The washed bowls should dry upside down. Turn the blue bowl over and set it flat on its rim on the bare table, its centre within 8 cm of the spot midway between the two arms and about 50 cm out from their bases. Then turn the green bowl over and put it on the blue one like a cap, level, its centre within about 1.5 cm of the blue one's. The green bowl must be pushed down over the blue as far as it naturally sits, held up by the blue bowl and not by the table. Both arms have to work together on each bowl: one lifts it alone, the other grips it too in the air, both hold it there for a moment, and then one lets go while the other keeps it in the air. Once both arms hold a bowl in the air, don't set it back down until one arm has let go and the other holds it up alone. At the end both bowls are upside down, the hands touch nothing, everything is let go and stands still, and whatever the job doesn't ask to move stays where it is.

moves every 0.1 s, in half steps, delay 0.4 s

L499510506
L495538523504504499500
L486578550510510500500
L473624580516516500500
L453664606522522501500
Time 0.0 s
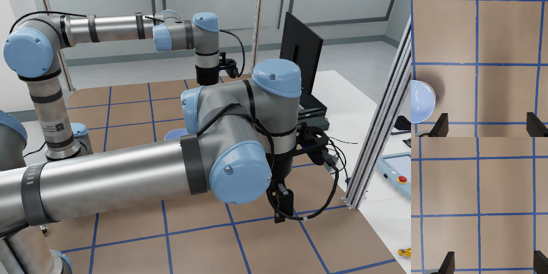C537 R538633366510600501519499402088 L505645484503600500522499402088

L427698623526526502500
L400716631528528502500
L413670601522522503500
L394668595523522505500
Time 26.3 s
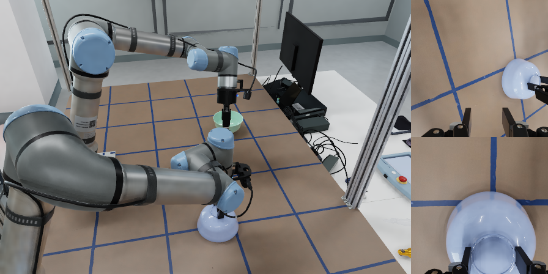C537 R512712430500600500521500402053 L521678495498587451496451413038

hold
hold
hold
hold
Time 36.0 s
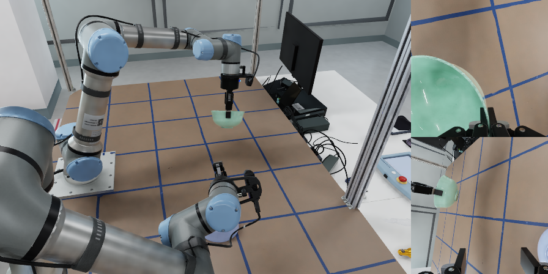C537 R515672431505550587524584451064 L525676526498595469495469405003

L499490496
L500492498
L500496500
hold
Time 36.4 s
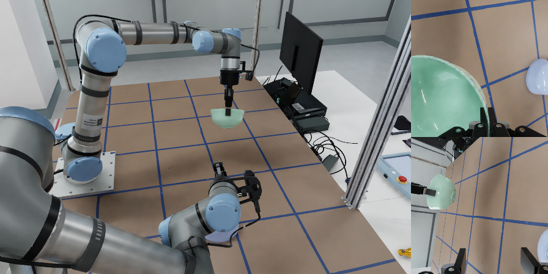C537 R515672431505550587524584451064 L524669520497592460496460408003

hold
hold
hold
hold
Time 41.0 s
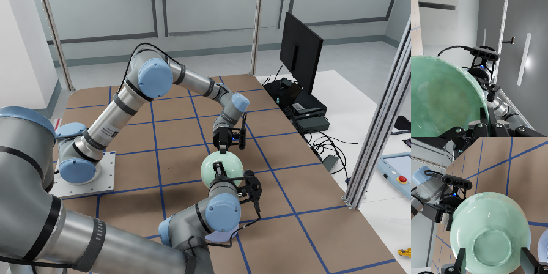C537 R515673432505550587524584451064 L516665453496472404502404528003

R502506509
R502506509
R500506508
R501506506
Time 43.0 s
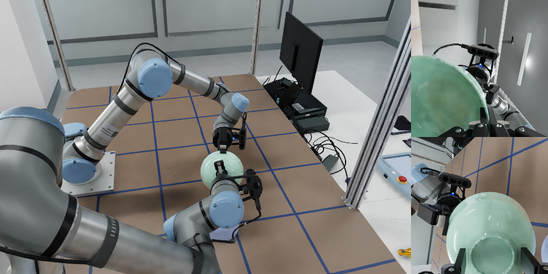C537 R516675436503550587524584451059 L516665453496472404502404528003

hold
hold
hold
hold
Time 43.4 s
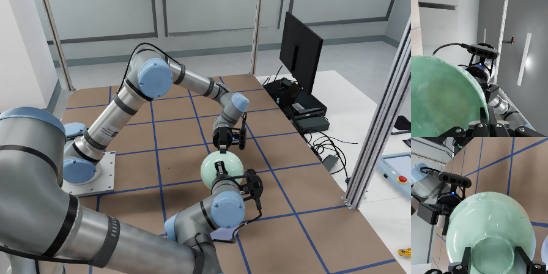C537 R516675436502550587524584451053 L516665453496472404502404528003

hold
hold
hold
hold
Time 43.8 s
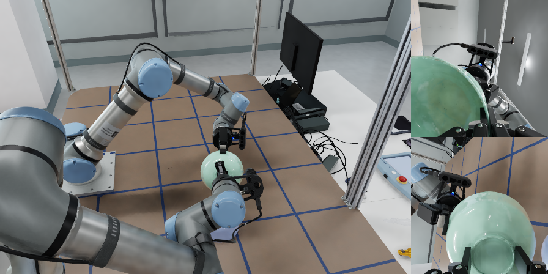C537 R516675436502550586523584451053 L516665453496472404502404528003

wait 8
L498500498500500500535
L498500498500500500535
L498500498500500500535
L498500498500500500535
L500498500500500500526
L500498500500500500511
hold
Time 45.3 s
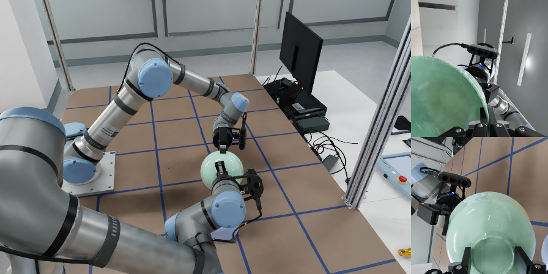C537 R516675436502550586523584451053 L516665453496472404502404528007

hold
hold
hold
hold
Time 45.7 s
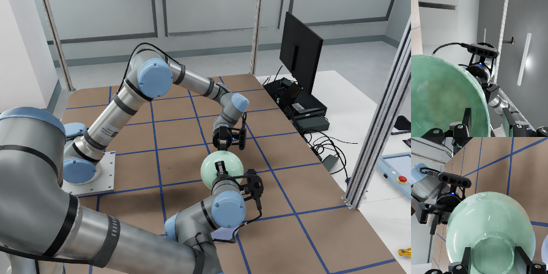C537 R516675436502550586523584451053 L516665453496472404502404528038

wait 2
L501504513
L503508523
L502510535
L502514544
L502518546
L501518548
R498508498484502498490 L501518548
R497514495469502499490 L503518550
R495520493455502500490 L503518550
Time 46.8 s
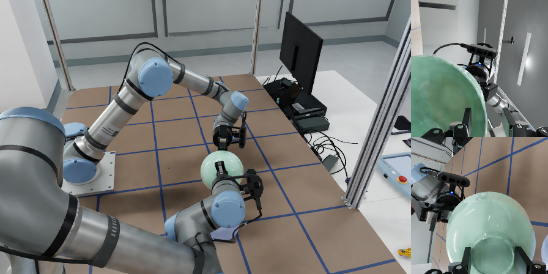C537 R516675436502550586523584451053 L516665456496472404502404528038

R494522490446502502490 L503518550
R492524488442500501490 L501516541
R492524488440500503490 L501512533
R492524488438500502490 L500508525
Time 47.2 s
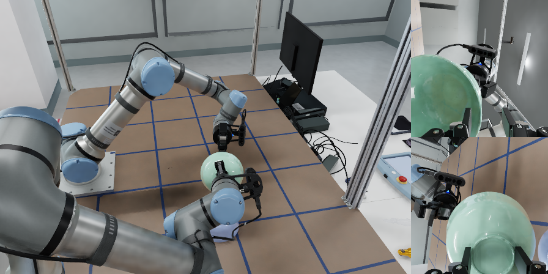C537 R516676435502555584523581446053 L517667461496472404502404528038

R492522488438500502490 L502506519
R493522486438502502490 L500506516
R493522486438502502490 L501506515
R493524486438502502490 L501506515
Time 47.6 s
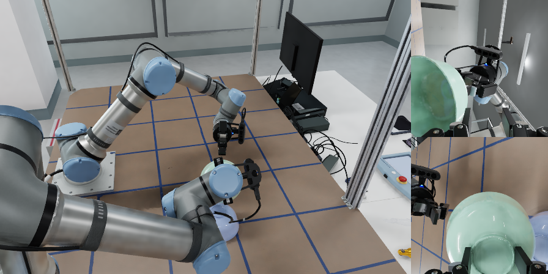C537 R515679434502573569522567429053 L517668466496472404502404528038

R493526486438502502490 L501504515
R492526488438500502490 L501504515
R492524488436500502490 L501504515
R492524488436500502490 L501504515
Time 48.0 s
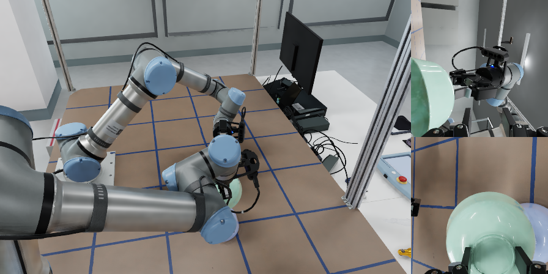C537 R514682433502588548521546414053 L517669468496472404502404528038

R492524488436500502490 L501506515
R494530490452500501490 L502506519
R497538493467500501490 L501506521
R499538496482500500490 L501504521
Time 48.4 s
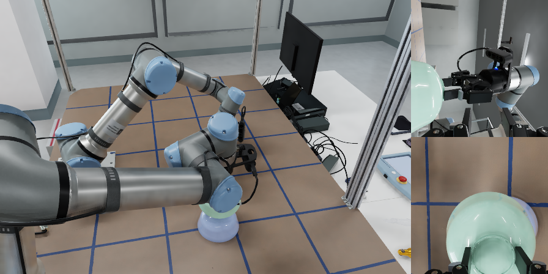C537 R513685431501597524521523405053 L517669470496472404502404528038

R500542498490500500490 L501504523
R500546500 L501504523
R500542500 L501504523
R498546500 L501504523
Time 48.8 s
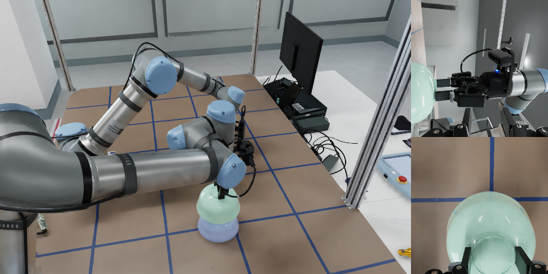C537 R513688430501600503521502402053 L517669471496472404502404528038

R498548500 L501504523
R500546500 L501504523
R500544500 L501506521
R500542500 L501506521
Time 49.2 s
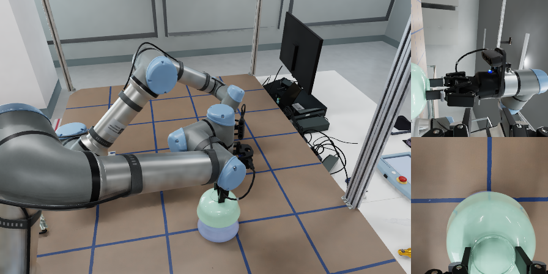C537 R513693430501600500521499402053 L517669474496472404502404528038

R500540500 L500506518
R500536500 L500504518
R500534500 L500504516
R500532500 L501504515
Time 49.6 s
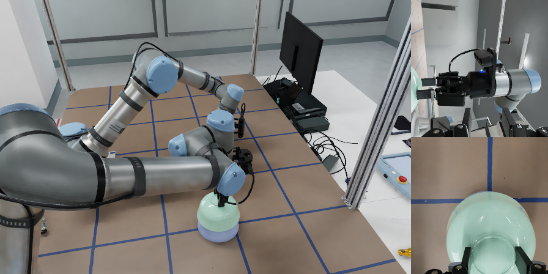C537 R513697430501600499521499402053 L517669476496472404502404528038

R500530500 L501504515
R498528500 L501504513
R498524500 L501504513
R498522500 L499506512
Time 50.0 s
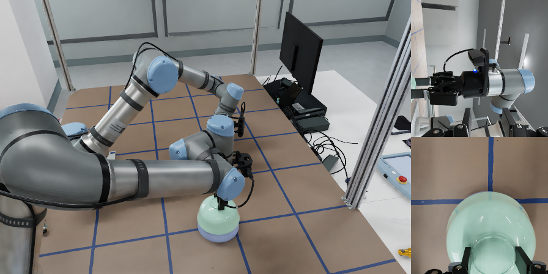C537 R513701430501600499521499402053 L517669478496472404502404528038

R500520500 L500506510
R500518500 L500506510
R500518500 L500504510
R500516500 L501504513
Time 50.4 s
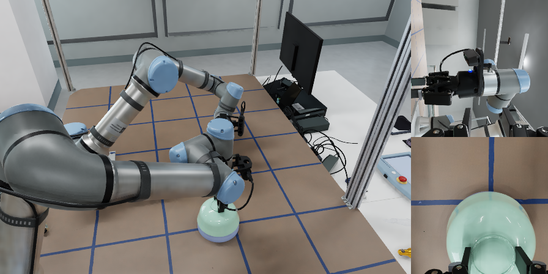C537 R513704430501600499521499402053 L517669480496472404502404528038

R498516500 L501504513
R498514498 L501504513
R498514498 L502504511
R500514500 L500504510
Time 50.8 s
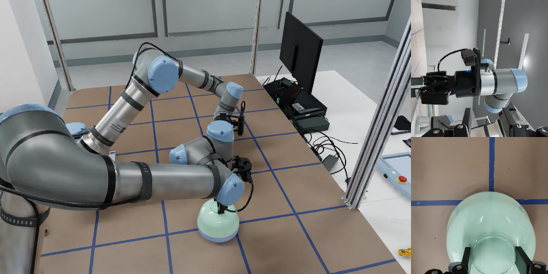C537 R513706430501600499521499402053 L517669481496472404502404528038

R500514500 L500504510
R500514500 L500504510
R500514500 L500504510
R500514500 L500506510
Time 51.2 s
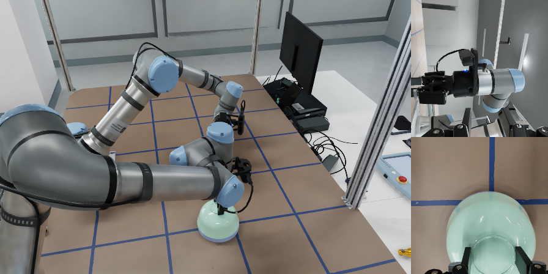C537 R513707430501600499521499402053 L517669482496472404502404528038

R500514498 L502506511
R500514498 L502506511
R498512498 L502504511
R498510500 L500504508
